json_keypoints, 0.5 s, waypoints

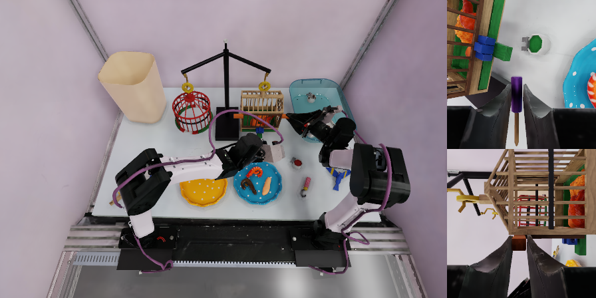R 404 -218 205, 78 63 2, 2 0 -100, 14. L 320 -87 130, 64 -56 -52, -72 -22 -66, 11. Camera -123 9 849, 51 3 -86, 1 -100 -3
{"right": {"points": [311.0, -293.1, 202.3, 404.0, -217.9, 221.6, 404.8, -217.9, 187.7]}, "left": {"points": [242.5, -19.3, 192.1, 308.5, -90.0, 119.3, 331.0, -83.1, 139.8]}}

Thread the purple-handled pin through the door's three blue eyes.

{"right": {"points": [311.1, -293.1, 202.4, 404.3, -217.9, 214.7, 404.8, -217.9, 194.7]}, "left": {"points": [251.2, -85.6, 191.6, 332.8, -162.7, 147.9, 341.0, -161.8, 166.2]}}
